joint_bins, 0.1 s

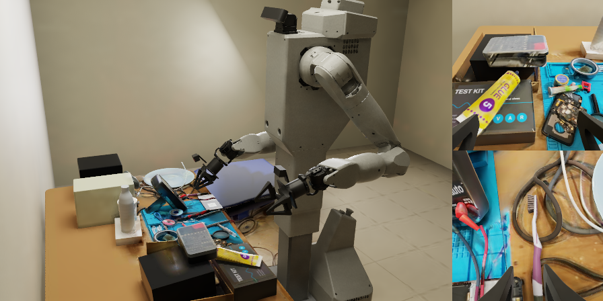R joints 18 -7 23 115 -33 -38 -39, 454 -74 50, 73 3 -68, -10 -98 -15, 27. L joints -38 12 33 -126 22 25 20, 387 463 199, 95 -1 -33, -1 -100 0, 89. Camera 966 1697 884, -32 -88 -34, -94 34 0

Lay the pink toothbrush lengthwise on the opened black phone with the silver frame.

128 128 128 128 128 128 128 75 128 128 128 128 128 128 128 253
